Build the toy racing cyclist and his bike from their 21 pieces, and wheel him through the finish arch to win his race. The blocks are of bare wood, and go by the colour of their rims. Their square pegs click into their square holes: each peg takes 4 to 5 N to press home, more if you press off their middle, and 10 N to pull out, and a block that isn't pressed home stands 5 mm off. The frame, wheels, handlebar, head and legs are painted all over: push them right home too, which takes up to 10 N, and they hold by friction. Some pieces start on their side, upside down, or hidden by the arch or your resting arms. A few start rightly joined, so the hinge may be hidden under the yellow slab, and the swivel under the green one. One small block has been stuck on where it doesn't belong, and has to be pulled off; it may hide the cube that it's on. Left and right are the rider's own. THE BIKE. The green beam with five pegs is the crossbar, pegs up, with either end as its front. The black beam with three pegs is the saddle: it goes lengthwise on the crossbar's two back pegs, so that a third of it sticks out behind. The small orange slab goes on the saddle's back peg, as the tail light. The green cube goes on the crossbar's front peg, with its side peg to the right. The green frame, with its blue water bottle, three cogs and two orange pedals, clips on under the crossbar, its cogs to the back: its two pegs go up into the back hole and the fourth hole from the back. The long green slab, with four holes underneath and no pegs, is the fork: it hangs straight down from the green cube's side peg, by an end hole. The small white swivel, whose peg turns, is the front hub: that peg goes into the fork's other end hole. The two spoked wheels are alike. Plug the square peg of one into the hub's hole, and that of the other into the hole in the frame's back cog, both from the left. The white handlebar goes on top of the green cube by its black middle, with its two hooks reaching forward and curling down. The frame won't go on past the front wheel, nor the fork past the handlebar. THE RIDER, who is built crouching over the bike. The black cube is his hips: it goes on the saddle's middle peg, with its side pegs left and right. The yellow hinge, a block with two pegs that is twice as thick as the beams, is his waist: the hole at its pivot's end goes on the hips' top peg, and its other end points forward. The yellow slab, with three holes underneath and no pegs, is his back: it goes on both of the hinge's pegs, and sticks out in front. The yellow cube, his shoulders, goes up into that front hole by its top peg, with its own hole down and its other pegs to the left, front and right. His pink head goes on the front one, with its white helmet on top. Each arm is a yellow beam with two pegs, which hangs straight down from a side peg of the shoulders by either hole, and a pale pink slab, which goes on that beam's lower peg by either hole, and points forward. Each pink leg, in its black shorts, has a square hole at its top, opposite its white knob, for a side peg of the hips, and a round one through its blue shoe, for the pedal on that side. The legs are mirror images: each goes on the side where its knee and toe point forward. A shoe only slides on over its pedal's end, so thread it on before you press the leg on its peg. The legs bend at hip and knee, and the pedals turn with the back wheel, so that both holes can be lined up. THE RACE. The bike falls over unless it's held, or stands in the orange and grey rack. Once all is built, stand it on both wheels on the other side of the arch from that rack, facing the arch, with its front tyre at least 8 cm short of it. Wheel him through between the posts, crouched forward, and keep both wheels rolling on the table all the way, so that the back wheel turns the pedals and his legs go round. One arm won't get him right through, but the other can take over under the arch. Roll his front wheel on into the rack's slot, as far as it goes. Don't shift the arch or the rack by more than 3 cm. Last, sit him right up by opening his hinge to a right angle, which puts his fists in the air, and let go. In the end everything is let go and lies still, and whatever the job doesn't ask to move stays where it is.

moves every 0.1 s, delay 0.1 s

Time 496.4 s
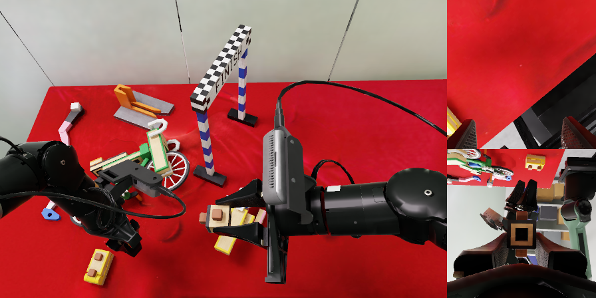C558 R494604285410543506496506400031 L446645287511596473585477452055

L446528488490479529500
L453522488493483525500
L465514491495490518500
L473510493497495512500
L482506495498499507500
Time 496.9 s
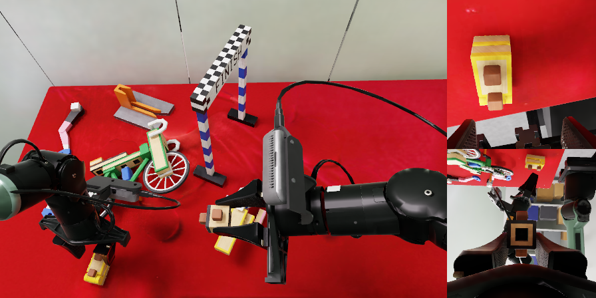C558 R494604285410543506496506400031 L433652284493593465597499476055

L486505495498501505500
L488504496498502504500
L489503496498502503500
L489503496498503503500
L490503496498503503500
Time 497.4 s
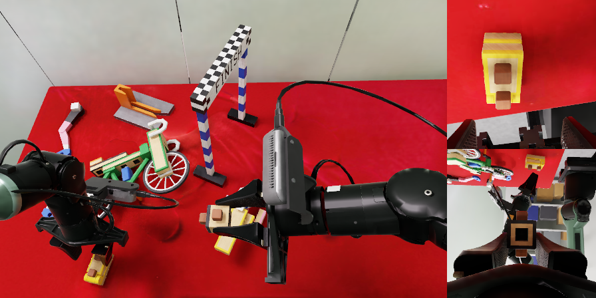C558 R494604285410543506496506400031 L432653284491593464598501479055

L490503496498503503500
L490503496498503503500
L490503496498503503500
L490503496498503503500
L491502496498502502500
L494502497
L497501498
L498500499
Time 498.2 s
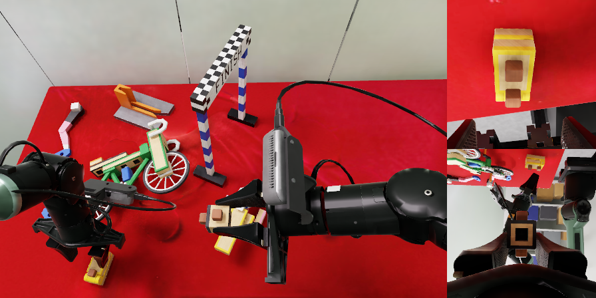C558 R494604285410543506496506400031 L429654283489592463598503478055

hold
hold
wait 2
L499502498
L500504498
L499511496
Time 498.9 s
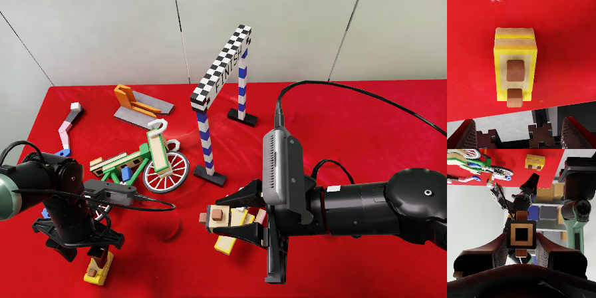C558 R494604285410543506496506400031 L429654283489592462597503477055

L498517495
L498521493
L497522493
L498523493
L498523493
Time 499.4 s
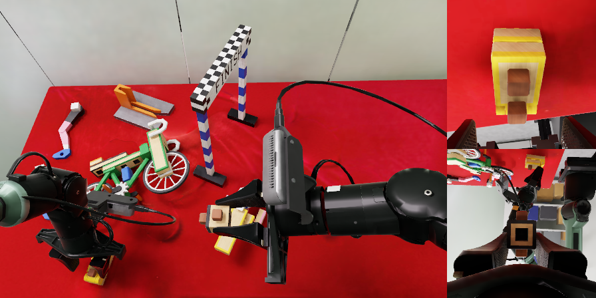C558 R494604285410543506496506400031 L428662279488592462597503477055

L498523494
L498522494
L499516496
L500512497
L500506499
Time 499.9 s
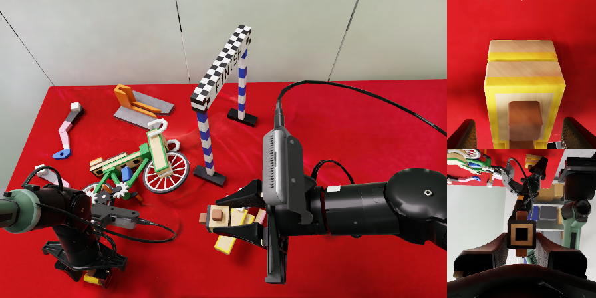C558 R494604285410543506496506400031 L427669276488592462597503477055

L500503500
hold
hold
L500501500500499501460
L500501500500500501460
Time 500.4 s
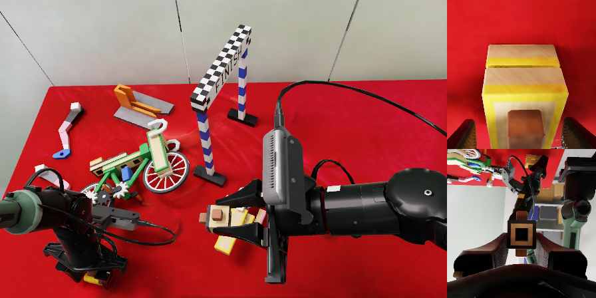C558 R494604285410543506496506400031 L427670276488592463597503476041

L500501500500500500460
L500500500500499500470
L500500500500499500470
L500500500500500500470
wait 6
R503506504501501497490 L501496501
R507512508503503494490 L501493501
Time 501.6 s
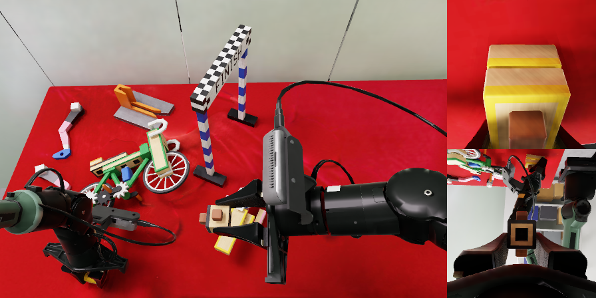C558 R494604285410543506496506400031 L427670276488592462597503477031

R520525522508508486490 L501483503
R532535536512513479490 L501475506502500500490
R545536549518517475490 L501474513507501502490
R552531556522519475490 L501476518512502503490
R554515561526520478490 L503479529521504504490
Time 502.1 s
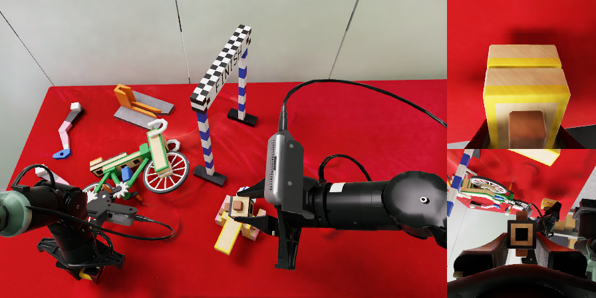C558 R504616295424561522489521403031 L427664278487593465597505476031

R555501563529520481490 L506479538529505504490
R553481565533521488490 L514475549537506500490
R551467565535522494490 L521471556542506496490
R549452559537522500490 L529466561543508491490
R549442553538521502490 L534462564542510488490
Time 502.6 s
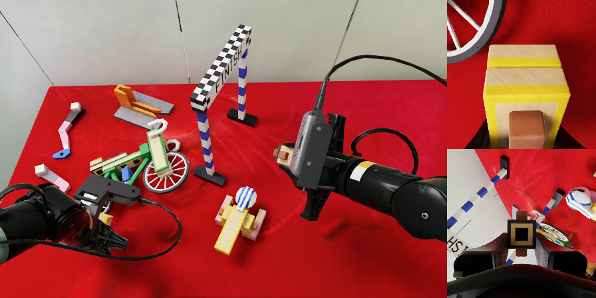C558 R526615322451555568472563428031 L431654297483597515594520473031

R539437539539515501490 L543457563540513483490
R530435527540508498490 L551453559538516480490
R512439511537498495490 L561448546533519475490
R498442499535492495490 L567444535529520472490
R483450486531485494490 L570438521526522469490
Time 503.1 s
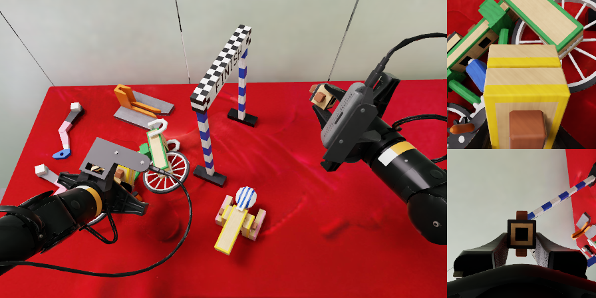C558 R536597333460522589467587464031 L447639317510581557592514463031

R475456478529480494490 L570433512524522467490
R467466468524475494490 L569430497521526468490
R462474460521472494490 L568431483519530471490
R459487450516468493490 L563437465515535475490
R459496443512466493490 L559441453512538478490
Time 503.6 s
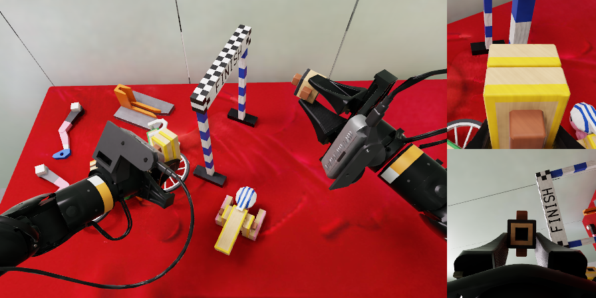C558 R524585323432499574486598488031 L477615317563547562572494431031

R463509437507465491490 L549453441507539483490
R467518432503464489490 L540462434504539487490
R475524435499467489490 L526473440501533491490
R481527439496470489490 L517479447499528494490
R486521452495478492490 L509484464499518496490
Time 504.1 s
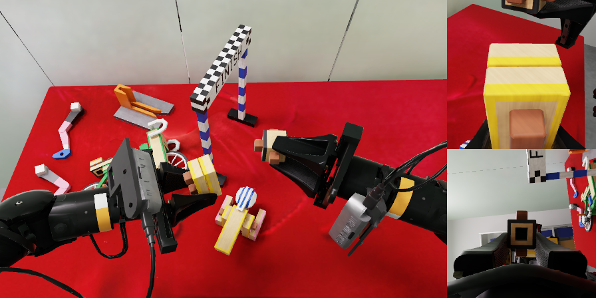C558 R512594299407511536507599489031 L492605294592533523528488405031

R488515463496484494490 L505486478500511497490
R486507475497490498490 L503487490501505497490
R483502482499494500490 L502488496501503497490
R486499489499497501490 L502488498502501497490
R490499495 L502488499502501497490
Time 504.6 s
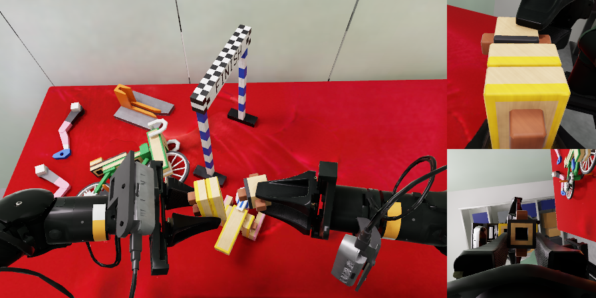C558 R507599290404518522516598487031 L493604288593533514519487403031

R495498498 L501488500501500497490
R497498498 L501488500501500497490
R499498499 L501488500501500497490
R499498498 L502488500502501497490
R499498498 L502488500502501497490
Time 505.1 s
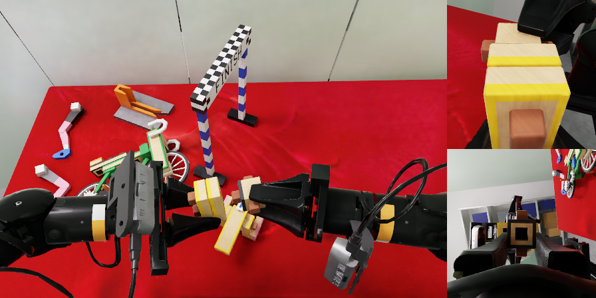C558 R506599290404518523515598487031 L493604288594533514519486403031

R499498498 L501488500502501497490
R499498498 L501489500502500497490
R499498498 L501489500502500497490
R499499498 L502489500502500497490
R499499498 L502489500502500497490
L501489500
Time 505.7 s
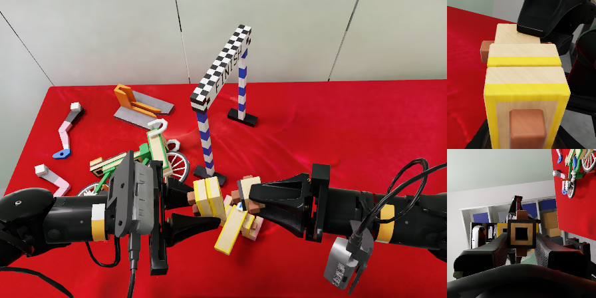C558 R506598290404518523515598487031 L493604288594532514519486403031

L501489501
L501489501
L501489501
L501489500
L501489500
L501489500
L501490500
L502490500
L502490500
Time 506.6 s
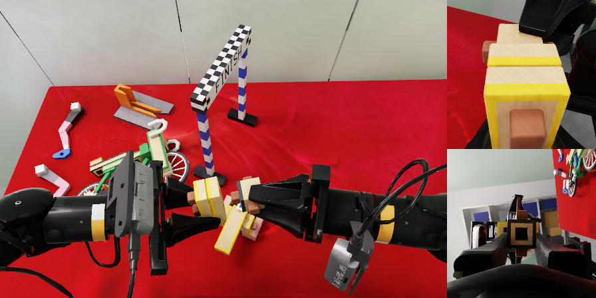C558 R506598289404517522514598487031 L493604288594532514519486403031

L501490501
L501489501
L501490501
L501490500
L501489501
L501490500
L502490500
L502490500
L501490501
L501489501
R499506500499499501490 L501495500501500499490
R497511499498497502490 L501500499500500500490
R496509499499498502490
R496504499
R496500500 L501497500
R495500500 L501497500
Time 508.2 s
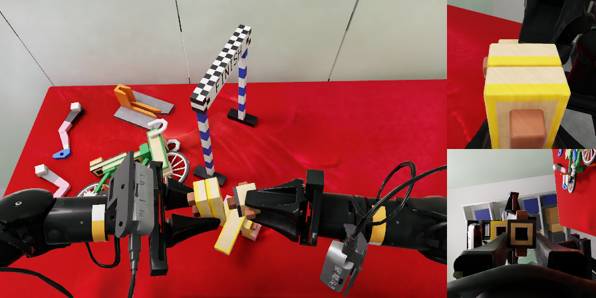C558 R504601288403515519512598486031 L493604288593533514519486403031

R496501501 L501497500
R497502503 L501497500
R498502503 L501497500
R497501502 L501496499
R498501501 L502496498
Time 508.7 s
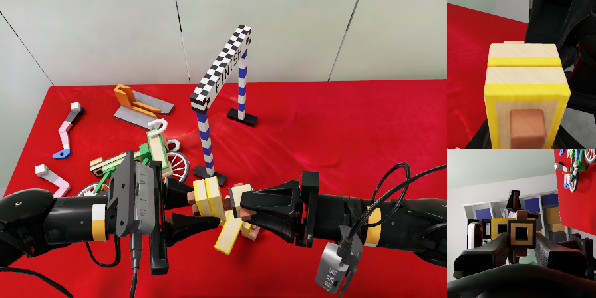C558 R503601288403515520512598486031 L493605289593533515521487403031

R498501501 L502496498
L502496497
L502496497
L502495497
L502495497
L502495496
L502495496
R499500499501497501490 L501497499500501499490
R498500499501495502490 L500498501500500499490
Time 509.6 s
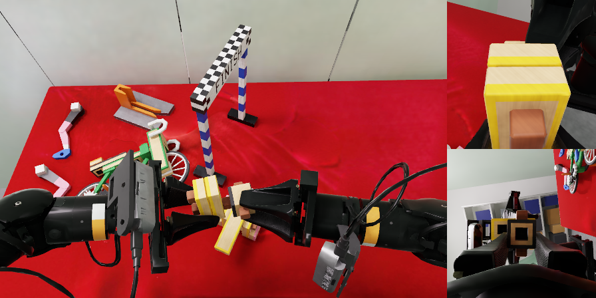C558 R503601289403515520512598486031 L493605289593534516521487403031

R499501500501496502490 L501497500
R499503501501498500490 L502495498
R500507502 L503492498501501497490
R500510502500499498490 L503489498501501497490
R501507504500501498490 L504489494501503496490
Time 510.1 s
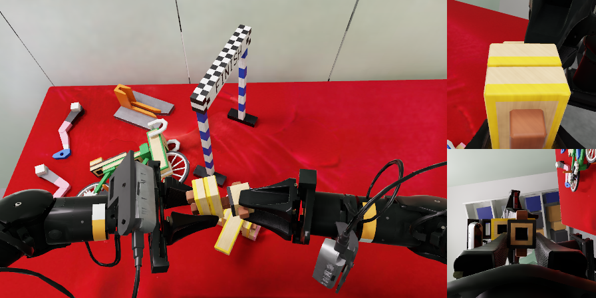C558 R502602289402513518511598486031 L492606289592535517522487403031

R502505507500503498490 L505490490501505496490
R502509504499501497490 L505486493501504495490
R501512500499500496490 L504483497501502494490
R502508503499502497490 L504486495501503496490
R503504507500503498490 L505489490501505496490
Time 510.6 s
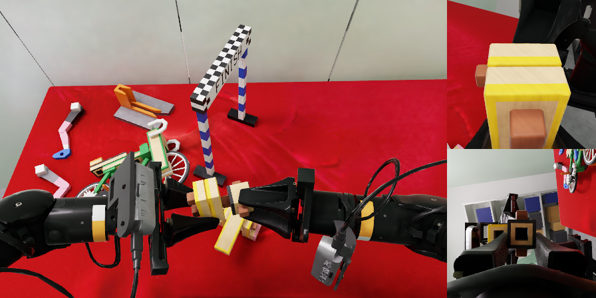C558 R502604290403514518512598485031 L493606289593534515521487403031

R500499500501500500490 L503492497500502497490
R497493492503496501490 L501496504499498499490
R497494493501497501490 L501496504500499499490
R497496494499498502490 L501496504502499499490
R499496496500499501490 L500497504
R500495498 L499498504500498500490
R500495498 L499498504
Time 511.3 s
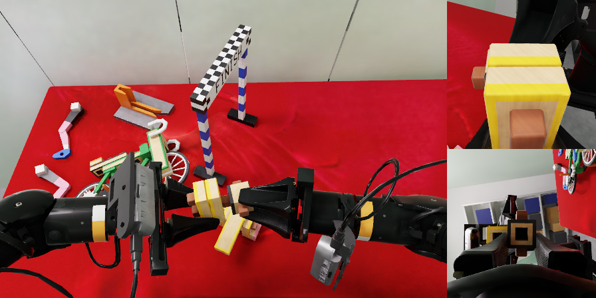C558 R502604290403515519512598485031 L493605288593534515520487403031

R500495498 L499498504
R500495498 L499498504
R500495498 L500497503
R500495499 L500497503
R500495499 L500497503
R500495499 L500497503
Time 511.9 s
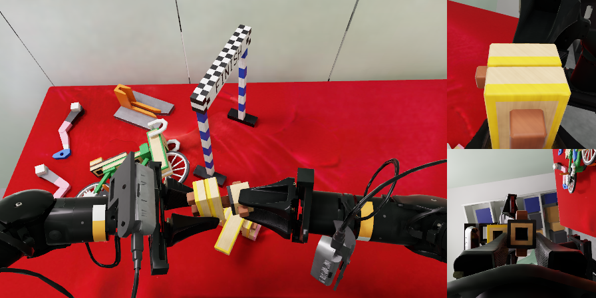C558 R502604290403515518512598485031 L493606289593534516521487403031

R500495499 L500497503
R500495499 L500497503
R500496499 L500497503
R500496499 L500497503
R500496499 L500497502
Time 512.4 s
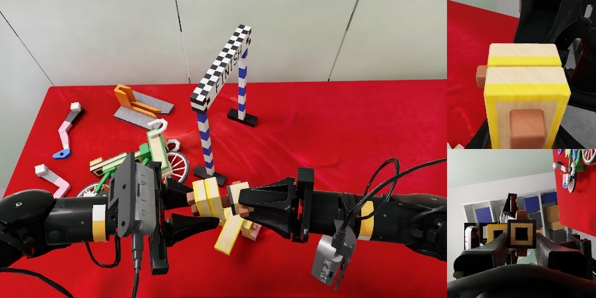C558 R502604290403515518512598485031 L493606289593534516521487403031

R500497499 L500497502
R500497499 L500497502
R500497499 L500497502
R500497500 L500497502
R500497499 L500497502
R500497499 L500497502
R500498499 L500498501
R500498499 L500498501
R500498499
R500498499 L500498501
R500498499 L500498501
R500498499
R499498499
R499499499502500502490 L501498499
R498500499503499504490 L502498498500501499490
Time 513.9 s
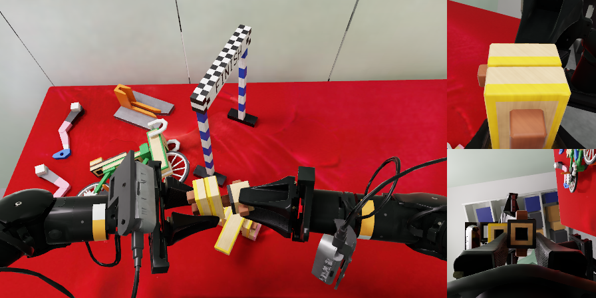C558 R502603290403514518511598485031 L493605289593534516522487403031

R498499496503499504490 L501499499
R498499493501498503490 L500501500500500500490
R498496492500498502490 L500503500
R498495491500498502490 L500505501499500501490
R498498489500497501490 L499502504499498501490
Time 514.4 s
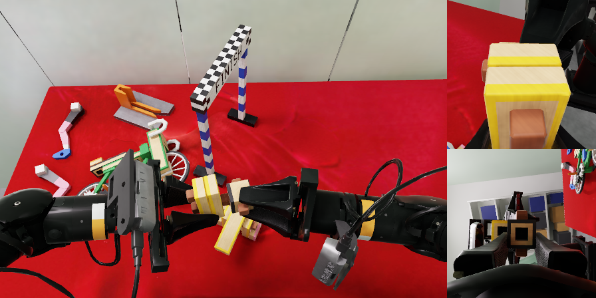C558 R502601290402510518508599489031 L492605289592534517522487403031

R497503487499496500490 L499500507499497500490
R497499488500496501490 L498505505499498501490
R497493489501496503490 L498509503499498503490
R497498487500495502490 L498505506499497502490
R497503484499495500490 L498501510500496501490
R497504489500497500490 L501499501499500499490
R497504494500498499490 L504498493499503498490
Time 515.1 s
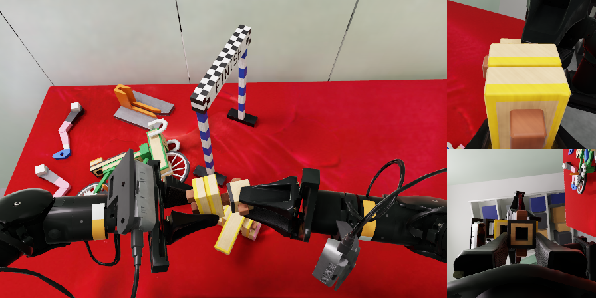C558 R502601290402509518507599489031 L492605290592534517523487404031

R497504495499498499490 L504498494501503499490
R497505495497499499490 L502498496502503499490
R499505497 L501499497501502499490
R500505500498501499490 L501501497500501500490
R500505499 L501501497
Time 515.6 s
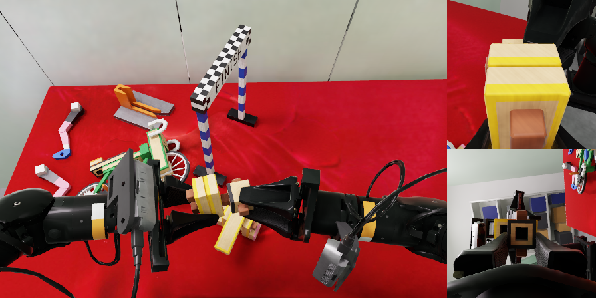C558 R502601290402509518507599489031 L492605290592534517523487403031

R500505499 L501501497
R500505499 L501501497
R500505499 L501501497
R500505499 L501501497
R500505499 L501501497
R500505499 L501501497
R500505499 L501501497
R500504499 L501500497
R500503500 L501500497
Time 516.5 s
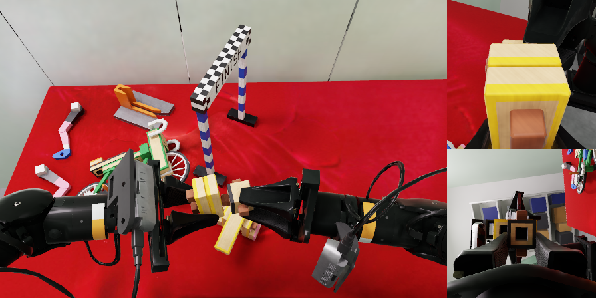C558 R502602290402509519507599487031 L492605290592535517523487403031

R500503500 L501500498
R500503500 L501500498
R500503500 L501500498
R500503500 L501500498
R500503500 L501500498
R502501501500498498490 L500500499
R505499503500497498490 L500500500500500500490
R508498504
R510496504
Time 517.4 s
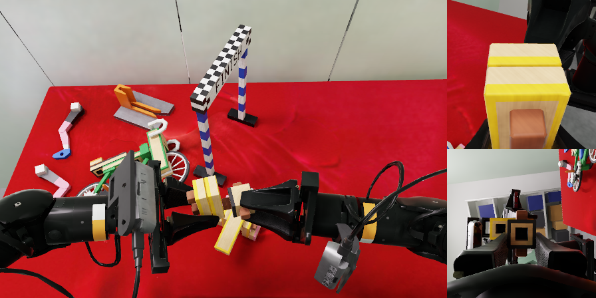C558 R503603289402512516510599488031 L493605289592535516522487403031

R510494506 L499500502
R509494506 L499500502
R506497507 L499500502
R504500508500502501490 L499500502
R501502507 L499500502
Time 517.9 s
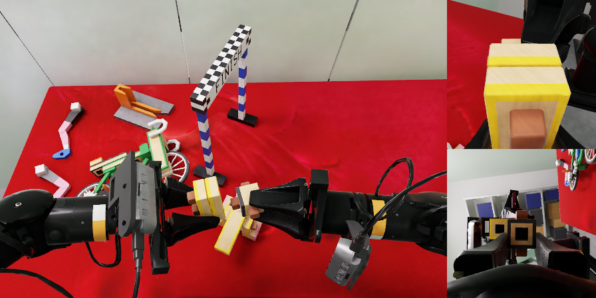C558 R506603290402512515511599488031 L493605289592535516522487403031

R500502507 L499500502
R499501506499501501490 L499500502
R499499505 L499500502
R499498504
R500497505
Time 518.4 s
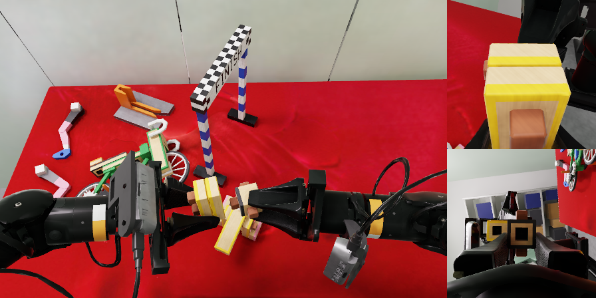C558 R505604290402513515511599488031 L493605289592535516522487403031

R501498506
R501498507
R501498507
R501498507
R501498507
R501498507
R501498506
R501498504
